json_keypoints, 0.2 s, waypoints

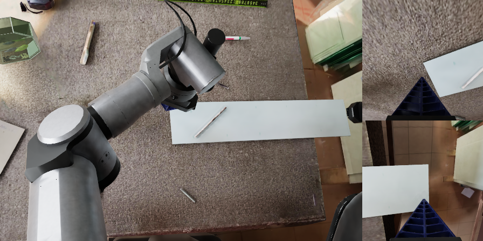R 376 -484 48, 18 -13 -97, 5 -99 14, 0. L 389 68 33, 0 0 -100, -32 -95 0, 0. Camera 141 185 841, 25 -18 -95, -2 -98 18
{"right": {"points": [354.4, -467.7, 164.9, 375.6, -473.6, 46.5, 376.6, -493.4, 49.4]}, "left": {"points": [389.5, 68.0, 153.5, 386.1, 59.0, 33.5, 392.6, 77.9, 33.5]}}

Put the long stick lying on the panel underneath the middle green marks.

{"right": {"points": [354.5, -467.5, 164.8, 375.7, -473.2, 46.4, 376.8, -493.0, 49.2]}, "left": {"points": [385.9, 68.9, 162.5, 382.5, 59.7, 42.5, 388.9, 78.6, 42.5]}}
